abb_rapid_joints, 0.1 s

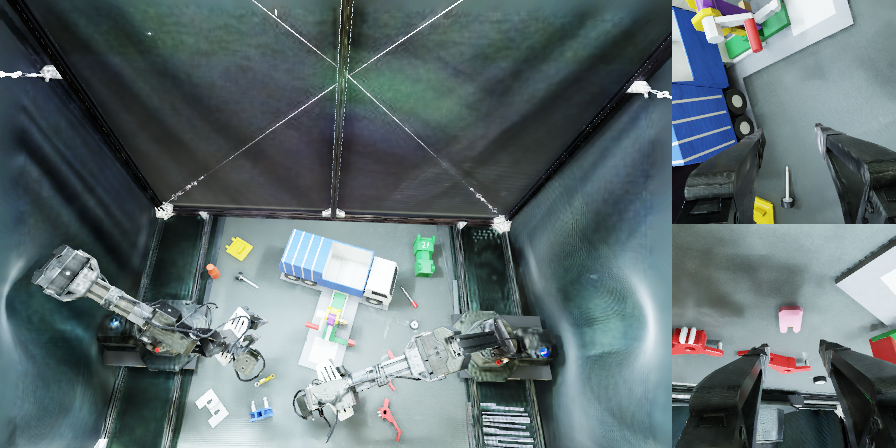R joints 18 42 -22 -4 99 -8, -117 -69 50, 23 -44 -87, 89 46 0, 37. L joints -25 -30 52 41 48 -10, -1 186 169, 27 -58 -77, -71 42 -57, 40. Camera -218 11 1257, 44 -2 -90, 3 -100 3
T_ROB_R: MoveAbsJ [17.8,41.8,-21.7,-4.3,98.5,-8.2], vmax, fine, tool0;
T_ROB_R: g_MoveTo 37.3;
T_ROB_L: MoveAbsJ [-24.5,-30.4,52.2,41.0,47.8,-10.1], vmax, fine, tool0;
T_ROB_L: g_MoveTo 40.1;

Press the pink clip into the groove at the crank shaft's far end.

T_ROB_R: MoveAbsJ [17.8,41.5,-21.8,-4.4,98.6,-8.2], vmax, fine, tool0;
T_ROB_R: g_MoveTo 37.5;
T_ROB_L: MoveAbsJ [-26.7,-27.6,50.7,41.5,51.6,-14.0], vmax, fine, tool0;
T_ROB_L: g_MoveTo 40.8;
